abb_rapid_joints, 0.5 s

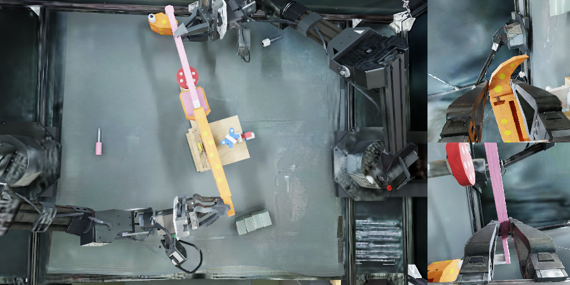R joints -51 48 -19 -85 -85 -24, 291 51 167, -53 85 2, 11 4 99, 13. L joints -23 19 33 141 58 -56, -92 -54 179, 15 -99 -1, 20 4 -98, 32. Camera 10 10 846, 5 -6 -100, 1 -100 6
T_ROB_R: MoveAbsJ [-51.3,48.1,-18.6,-84.6,-84.6,-23.7], vmax, fine, tool0;
T_ROB_R: g_MoveTo 12.9;
T_ROB_L: MoveAbsJ [-22.9,19.3,33.3,141.2,58.4,-56.3], vmax, fine, tool0;
T_ROB_L: g_MoveTo 32.4;

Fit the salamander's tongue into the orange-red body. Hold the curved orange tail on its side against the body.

T_ROB_R: MoveAbsJ [-51.6,48.0,-18.6,-83.7,-84.3,-22.6], vmax, fine, tool0;
T_ROB_R: g_MoveTo 0.0;
T_ROB_L: g_MoveTo 0.0;
